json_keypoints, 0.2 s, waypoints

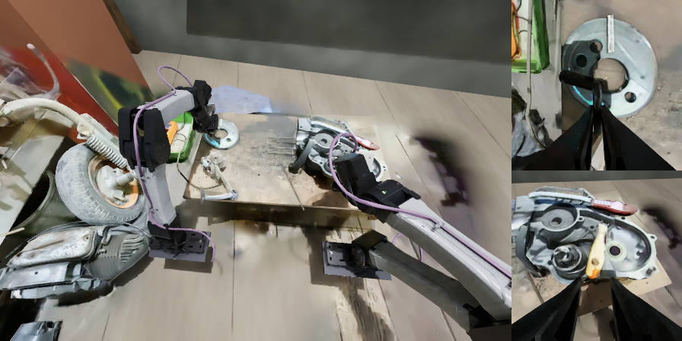R 235 -268 148, 69 -21 -69, -28 -96 1, 38. L 459 268 74, 21 0 -98, 10 -99 2, 11. Camera -81 -17 720, 48 9 -87, 9 -99 -5
{"right": {"points": [152.5, -243.4, 231.2, 243.4, -240.2, 147.6, 227.2, -296.3, 148.3]}, "left": {"points": [433.2, 268.1, 191.7, 460.2, 252.8, 74.8, 457.2, 283.6, 74.2]}}

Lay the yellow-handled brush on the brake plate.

{"right": {"points": [163.1, -242.5, 214.8, 253.5, -237.7, 130.8, 238.2, -293.9, 131.3]}, "left": {"points": [431.0, 278.4, 174.9, 471.2, 273.3, 61.5, 468.3, 293.1, 61.4]}}
